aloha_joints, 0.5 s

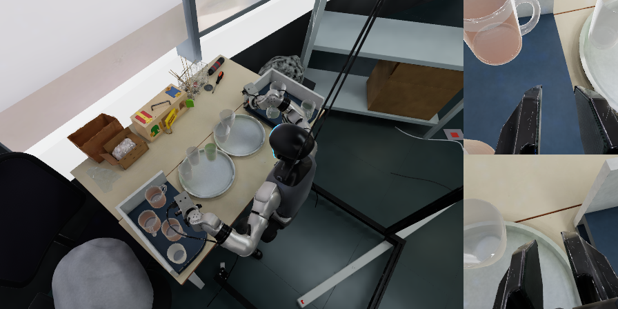R joints -65 -59 21 10 92 71 -47, 400 -239 167, 73 -18 -66, -3 -97 23, 18. L joints 24 73 54 -13 -59 53 -34, 260 336 161, 80 -18 -57, -23 -97 -1, 21. Camera -148 498 1164, 34 -39 -85, -76 -65 0
[0.412, 1.266, 0.939, -0.220, -1.028, 0.931, -0.593, 0.27, -1.143, -1.037, 0.366, 0.181, 1.614, 1.247, -0.820, 0.23]

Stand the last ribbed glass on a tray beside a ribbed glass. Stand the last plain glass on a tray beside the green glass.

[0.675, 1.186, 1.223, -0.034, -0.787, 0.770, -0.987, 0.26, -1.067, -1.199, 0.312, 0.310, 1.516, 1.183, -0.683, 0.24]
